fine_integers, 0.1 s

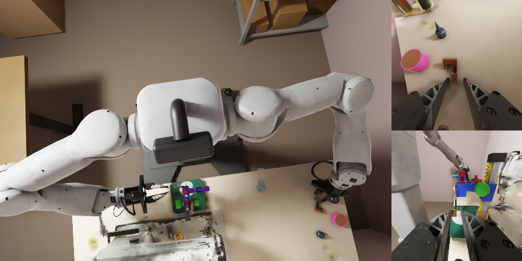R 191 -113 98, -1 97 -23, 100 2 3, 20. L 334 541 17, 52 -11 -85, -47 -87 -18, 36. Camera 113 18 1047, -16 2 -99, 14 99 0
19122,-11255,9783,-13523,-14026,-11039,2030,33351,54143,1658,-28724,8013,-8612,3576

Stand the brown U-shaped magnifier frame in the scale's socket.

19084,-12922,10072,-13520,-14081,-10997,2040,33358,54150,1662,-28712,8015,-8607,3644
